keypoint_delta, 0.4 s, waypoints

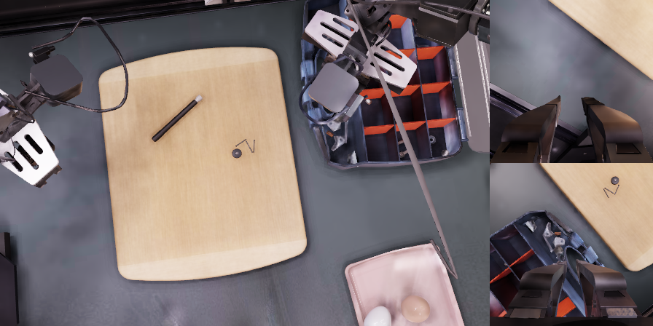R 135 789 235, -15 95 -27, -85 1 53, 11. L -290 765 142, 0 100 0, 68 0 -73, 21. Camera 888, 0 99 16, 100 0 0

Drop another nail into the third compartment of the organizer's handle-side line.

R370515437536500502518499479 L500500500503500497497500503
